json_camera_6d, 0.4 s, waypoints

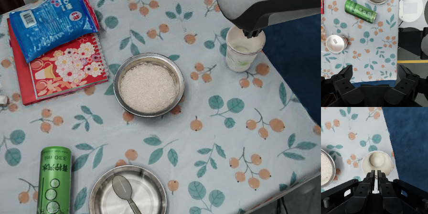R 163 -140 759, -1 38 92, 96 -24 11, 6. L -305 148 461, 0 42 91, 44 82 -38, 85. Camera 782, 1 -38 -92
{"right": {"position": [0.163, -0.140, 0.759], "rotation": [-0.264, -0.892, 0.366, 0.965, -0.239, 0.111], "gripper": 0.006}, "left": {"position": [-0.305, 0.148, 0.461], "rotation": [0.900, -0.396, 0.180, 0.435, 0.819, -0.375], "gripper": 0.085}}

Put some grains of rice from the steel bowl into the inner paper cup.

{"right": {"position": [0.163, -0.138, 0.783], "rotation": [-0.259, -0.893, 0.368, 0.966, -0.235, 0.110], "gripper": 0.000}, "left": {"position": [-0.305, 0.148, 0.461], "rotation": [0.900, -0.396, 0.180, 0.435, 0.819, -0.375], "gripper": 0.085}}
